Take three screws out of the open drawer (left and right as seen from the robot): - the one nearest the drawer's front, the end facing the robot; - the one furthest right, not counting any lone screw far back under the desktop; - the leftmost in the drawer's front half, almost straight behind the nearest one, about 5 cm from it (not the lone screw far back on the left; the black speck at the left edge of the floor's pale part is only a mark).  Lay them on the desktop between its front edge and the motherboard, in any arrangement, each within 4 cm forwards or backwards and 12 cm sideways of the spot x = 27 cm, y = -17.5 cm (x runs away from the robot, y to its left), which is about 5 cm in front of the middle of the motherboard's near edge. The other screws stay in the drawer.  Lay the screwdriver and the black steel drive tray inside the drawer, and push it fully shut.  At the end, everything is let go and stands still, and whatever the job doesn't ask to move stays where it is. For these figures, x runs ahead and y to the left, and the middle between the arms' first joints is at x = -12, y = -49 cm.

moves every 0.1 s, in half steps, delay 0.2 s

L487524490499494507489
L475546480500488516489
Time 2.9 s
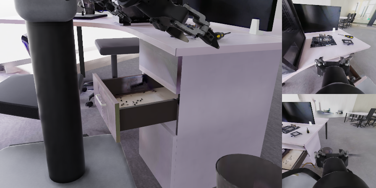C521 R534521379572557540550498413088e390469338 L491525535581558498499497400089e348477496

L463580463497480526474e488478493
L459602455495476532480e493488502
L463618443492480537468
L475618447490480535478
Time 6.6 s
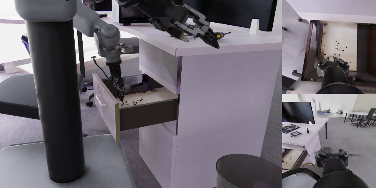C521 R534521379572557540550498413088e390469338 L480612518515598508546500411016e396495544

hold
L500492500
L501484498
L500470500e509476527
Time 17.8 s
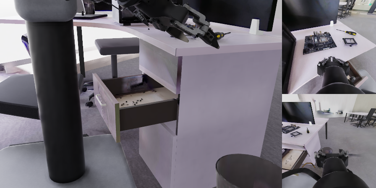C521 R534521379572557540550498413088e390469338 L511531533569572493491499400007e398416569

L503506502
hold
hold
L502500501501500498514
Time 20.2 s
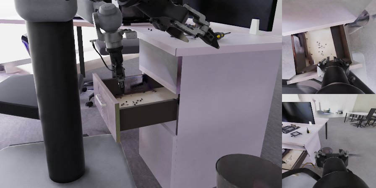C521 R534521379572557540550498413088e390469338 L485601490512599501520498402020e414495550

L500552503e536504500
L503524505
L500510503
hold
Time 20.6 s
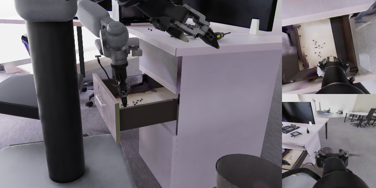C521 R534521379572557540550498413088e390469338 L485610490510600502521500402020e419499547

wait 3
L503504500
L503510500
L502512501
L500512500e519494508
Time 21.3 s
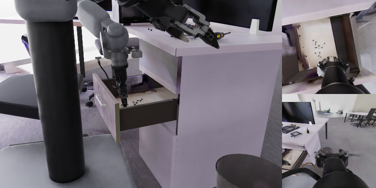C521 R534521379572557540550498413088e390469338 L485611490510599502521500402020e420499547

L500510500e523492510
L496510505
L495506506
L496502505
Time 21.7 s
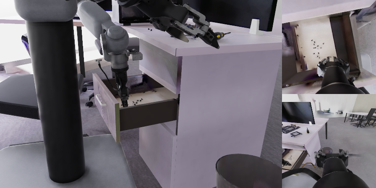C521 R534521379572557540550498413088e390469338 L486613489510599501521499402020e422499547

L498502506503500500486
L498504506503500500486
L496502505500500500491e513492510
Le517490511
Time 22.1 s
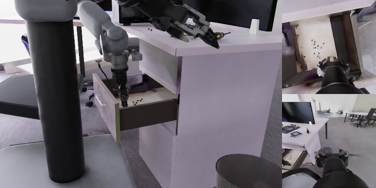C521 R534521379572557540550498413088e390469338 L486613490511599502521500402008e423499548

L499492504
L500484503
L502470501
L503460502
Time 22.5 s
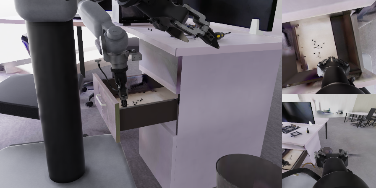C521 R534521379572557540550498413088e390469338 L485612490510599502521500402008e424497549

L504472501
L506488499
hold
hold
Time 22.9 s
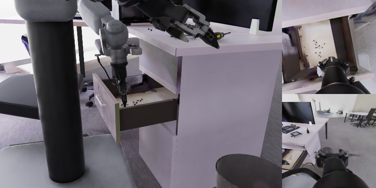C521 R534521379572557540550498413088e390469338 L485607490510599502521500402008e423496550

hold
hold
hold
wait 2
L498474509499504494500
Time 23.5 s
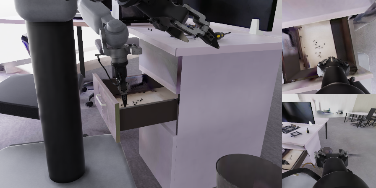C521 R534521379572557540550498413088e390469338 L486606490511599502520499402008e422493553

L499448517499508492500
L500412523497512485500
L503386525493516479500
L505374532493518479500
L505374532494518482500
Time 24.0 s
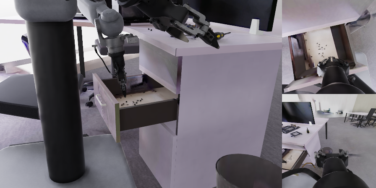C521 R534521379572557540550498413088e390469338 L485589496522598498511495401008e416480561

L511374531493518479500
L513374535493518479500
L512374537494518482500
L518374539495518481500
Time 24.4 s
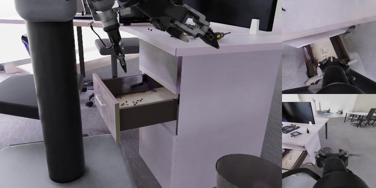C521 R534521379572557540550498413088e390469338 L486567502532594490499490401008e408457570

L524376541496518479500
L527378544498516480500
L545388550500510477500
L561394555504504472500
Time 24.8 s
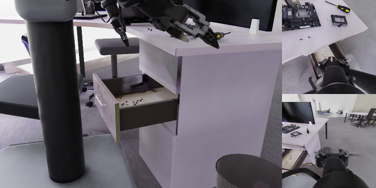C521 R534521379572557540550498413088e390469338 L490542510542589481485486402008e399429571

L581428558508496471500e494454488
L598456556512490469500e512508507
L581504543510488475500
L563532524506488479500
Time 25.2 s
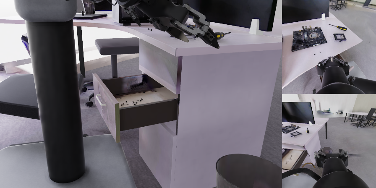C521 R534521379572557540550498413088e390469338 L506526521561578487485495401008e396418568

L533542510503492490500
L516534502501496496500
L506518502
L500508500
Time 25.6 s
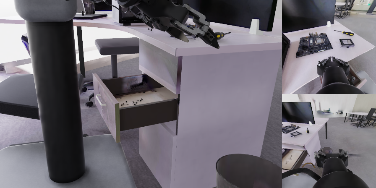C521 R534521379572557540550498413088e390469338 L515532525569572493491500400008e399427571

hold
hold
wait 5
R510500526499496502500 L501502498500500500513
R518498552499490504500 L501502498500500500513
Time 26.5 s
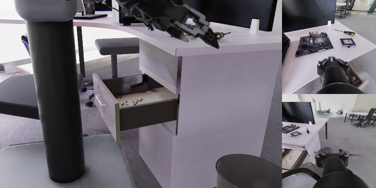C521 R534521379572557540550498413088e392471336 L515533525569572494491500400008e399429571

R531492593498482506500 L479488494498502499510
R538492614497478508500e629536416 L457474490497504498500
R541486629497478508490e672508394 L420478483497508498500
R537492625495480509490 L394490476495510496500
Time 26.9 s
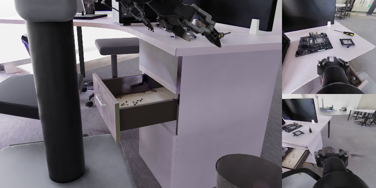C521 R539521395565561545558499418088e409474327 L512530524570571492490499401020e399423570

R535492627494478508484 L379524473494506501500
R535498621491480508490e752440444 L379548473
R538498616489482507486 L386566474496496505500
R542496615491484505491 L391576473498494503500
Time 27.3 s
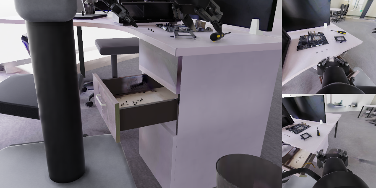C521 R546520421554567551568502427071e449470311 L491532519573568487485497401020e398410568

R548496624489484507488e718470562 L399586474499490504500
R555496634487482507492e730450586 L401590474501488506500
R565500645483480509495e737428612 L408592471499486504500
R572504651478478508500e735410638 L410596475499486504500
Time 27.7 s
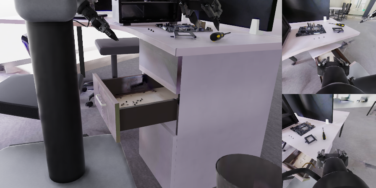C521 R551520440545571554574504433058e486465317 L473546514573568491491498400020e401422571

R581510637476480504500e707400647 L416598477502486504500
R586516618476484502500e669400645 L419600480502486504500
R573512570483490499500e601426602 L432608483502486504500
R547512531491496498500 L443614491503486505500e458608462
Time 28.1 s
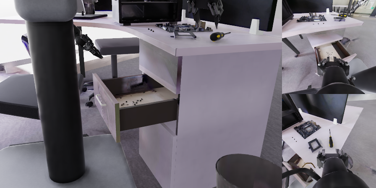C521 R561522467533579552582503443057e515456335 L457565510573569500501498400020e398445570

R521512509 L470604497503488502500e458590460
R503506505e513470513 L487592507502488501500
Re512456507 L501564511502492501500
L508544509
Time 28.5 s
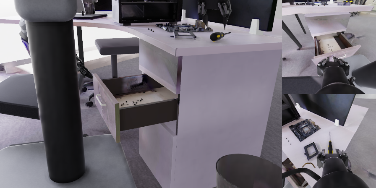C521 R566524471533581549583500444057e526448346 L449586509571571507511499401020e393464564

L511520506
Re505490504 L508506503e489504494
Re505486504 L506500502e490500497
hold
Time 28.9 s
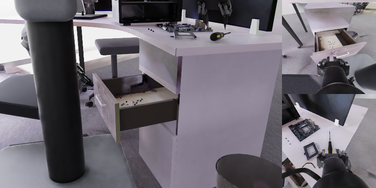C521 R566524471533581549583500444057e527444346 L449591510570571508512500401020e392469562

hold
hold
hold
hold
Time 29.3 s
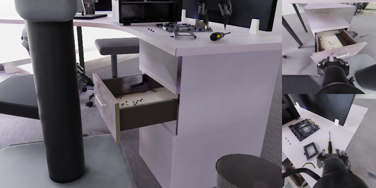C521 R567524471533581549583500444057e527443347 L450591510570571508512500401020e392469562

hold
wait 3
R511520506
R520542510
R520552513
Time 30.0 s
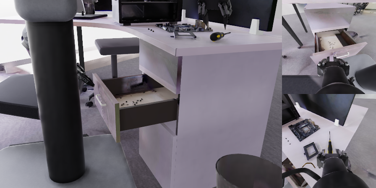C521 R568526472533580550583500445057e528443349 L450591510570571508512500401020e392469561

R516546515e519488538
R510524510499502502460e518470529
R508508499497502500460
R505498497498502499460
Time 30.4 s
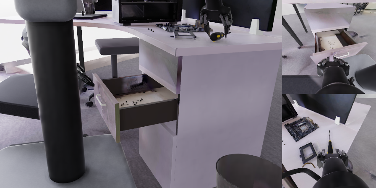C521 R570533475532581549583501444047e530443353 L450591510570571508512500401020e392469561

R501500498500500500473e507472508
R498502499500500500475e507466511
R500502497498500499475
R497492498500500500475
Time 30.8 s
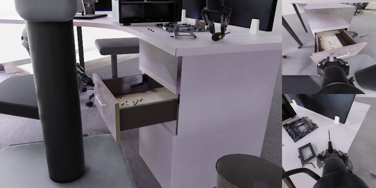C521 R571533474533581549583501444027e531439354 L450591510570571508512500401020e392469561

R494484498
R491464498e500452500
R493446499e498440499
R497460500
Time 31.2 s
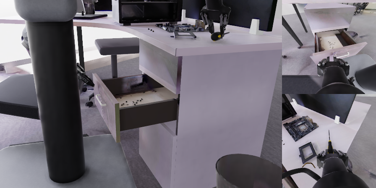C521 R569530474532581548583501444027e531436354 L450591510570571508512500401020e392469561

R498488499
R498502496
hold
hold
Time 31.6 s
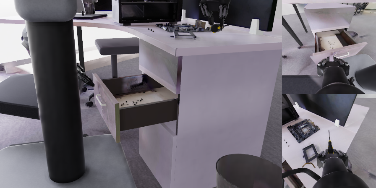C521 R568526474533581549583500444027e531431354 L450591510570571508512500401020e392469561

hold
hold
hold
hold
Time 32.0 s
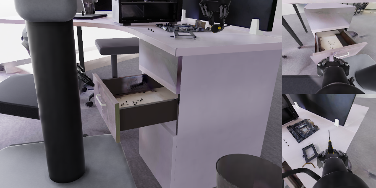C521 R569526474533581549582500443027e531430354 L450591510570571508512500401020e392469561

hold
R481486498503488500490
R461472495506478502490
R424470486509468505490
R393474487512460504490e468478444
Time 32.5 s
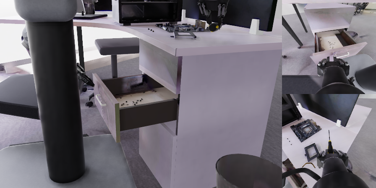C521 R564523474528580553587502451027e529429350 L450591510570571508512500401020e392469561

R373492487511460506490e471486452
R371500490508462506490
R368512493507464508490
R370516497507466508490
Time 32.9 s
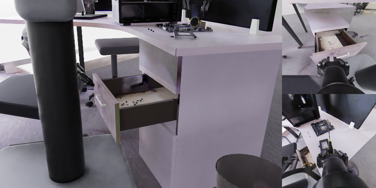C521 R538520472506576565598509481027e524427341 L450591510570571508512500401020e392469561

R372532499505468507490
R373544500502470507490
R382562504499476507490e517548521
R390574511499480507490e521562532
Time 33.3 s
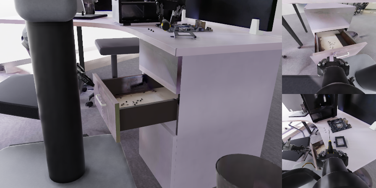C521 R516525472490573567599513501027e524430341 L450591510570571508512500401020e392469561

R408592517496488505490
R426604520495496503490
R446616524490504503490
R460624525489510501490e507608559
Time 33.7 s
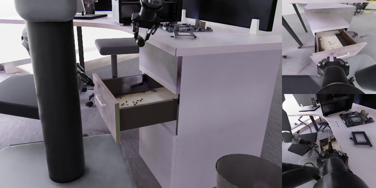C521 R497542476481574565598516510027e528443350 L450591510570571508512500401020e392469561

R478624531491518498490e492620552
R490626535491524498490
R505622545490530497490
R520620549491538495490
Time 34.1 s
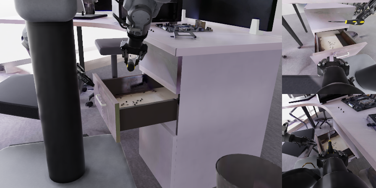C521 R491567482489579561599515498027e528464362 L450591510570571508512500401020e392469561

R535608550495544493490e440624544
R544602547495548491490e425624540
R553586546497552490490
R555572546499552492490
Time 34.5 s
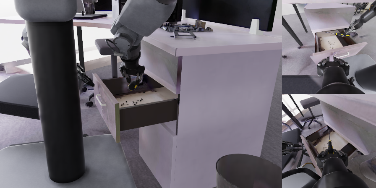C521 R498589492512581557594509468027e520485375 L450591510570571508512500401020e392469561

R563568539497550490490
R566564539497546490490
R557556527498534493490e432554551
R552550515498526493490e440542537
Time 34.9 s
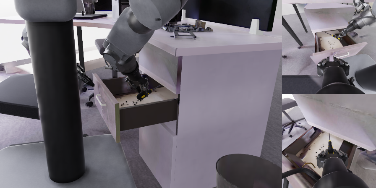C521 R509601502535580549578503438027e507501386 L450591510570571508512500401020e392469561

R536544503497516498490
R523532503498508499490
R517516498
R504508495
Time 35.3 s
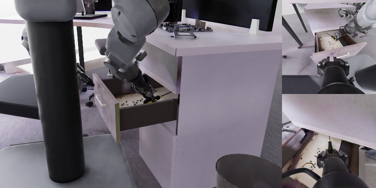C521 R517609505543579544570501429027e499507393 L450591510570571508512500401020e392469561

hold
hold
hold
R500502500500500500519
R500502500500500500519
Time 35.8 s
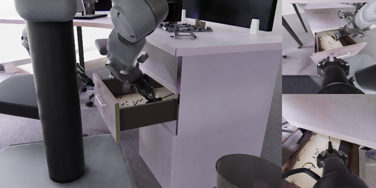C521 R517610505543579543570501428027e498508394 L450591510570571508512500401020e392469561

R500500500498500499516
R500500500498500499505
R489480489
R477460474e495504455
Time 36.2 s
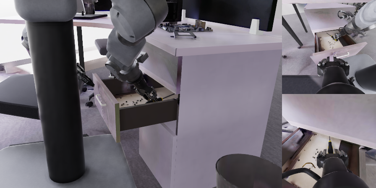C521 R517610505544579543570500428044e498508392 L450591510570571508512500401020e392469561

R462426465502494501500e499500430
R448402462500492503500
R452384465499488502500
R453376476500482503500
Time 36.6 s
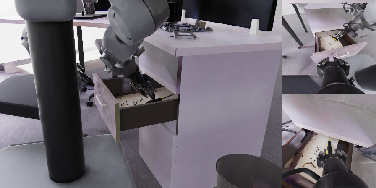C521 R511598496543580542571498430044e499507383 L450591510570571508512500401020e392469561

R465374473500480503500e521472438
R468372473498478503500e522470446
R471372475496480505500
R476368479496478505500
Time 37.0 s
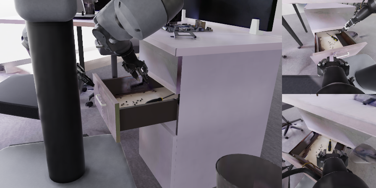C521 R502572489534583545581499442044e505500371 L450591510570571508512500401020e392469561

R484368478495478503500
R490366477494478501500e563432494
R505368481494478501500e580408499
R523368480493474499500
